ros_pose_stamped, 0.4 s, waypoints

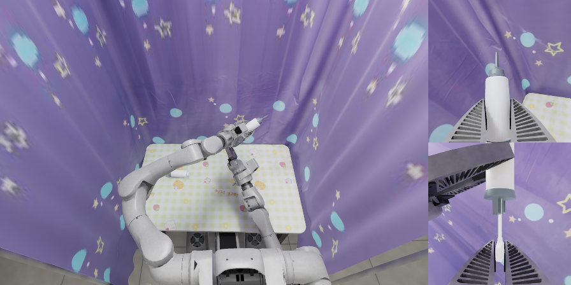R 611 -3 344, 87 37 32, 46 -40 -79, 17. L 633 -119 420, 68 -62 -40, -73 -49 -48, 44. Camera -117 48 1255, 62 1 -78, -2 -100 -3
right_pose: {position: {x: 0.6105, y: -0.0033, z: 0.3444}, orientation: {x: -0.558, y: 0.169, z: -0.623, w: 0.522}}
right_gripper: {position: 0.0166}
left_pose: {position: {x: 0.6328, y: -0.1188, z: 0.4205}, orientation: {x: 0.669, y: -0.501, z: 0.547, w: 0.053}}
left_gripper: {position: 0.0442}

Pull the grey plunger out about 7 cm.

right_pose: {position: {x: 0.6065, y: 0.0077, z: 0.3374}, orientation: {x: -0.559, y: 0.169, z: -0.621, w: 0.523}}
right_gripper: {position: 0.0128}
left_pose: {position: {x: 0.6327, y: -0.1188, z: 0.4204}, orientation: {x: 0.668, y: -0.501, z: 0.547, w: 0.053}}
left_gripper: {position: 0.0000}
